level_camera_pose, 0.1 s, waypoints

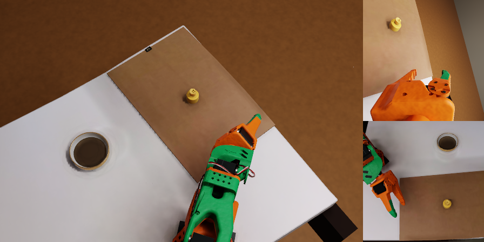R 109 791 384, 24 63 74, 74 -61 28, 46. Camera 859, 0 89 45, 100 0 0
R527698346524563574574439528046

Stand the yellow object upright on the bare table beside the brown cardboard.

R522700351516561578585451521046
